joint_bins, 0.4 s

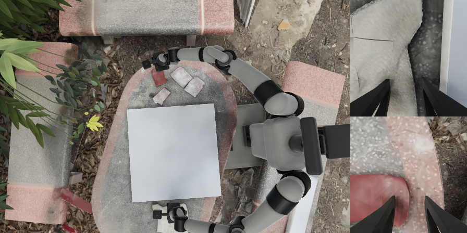R joints -46 45 -58 -42 52 23 -29, 493 -458 21, 40 10 -91, 26 -97 1, 37. L joints -49 39 -63 -55 77 46 2, 481 333 17, 21 -1 -98, -8 -100 -1, 39. Camera 419 -88 1390, -1 -6 -100, -100 9 0

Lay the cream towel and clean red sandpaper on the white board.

128 127 128 129 127 128 126 0 127 128 128 128 128 128 129 0
